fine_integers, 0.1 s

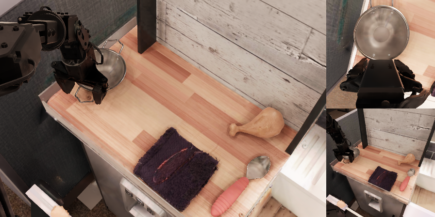R 244 188 39, 1 1 -100, 35 -94 0, 51. Camera 42 -173 619, 39 35 -85, 66 -75 0
24372,18763,3875,-30844,-5530,-252,5076

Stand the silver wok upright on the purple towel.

23942,18958,3108,-30851,-5683,-96,4712
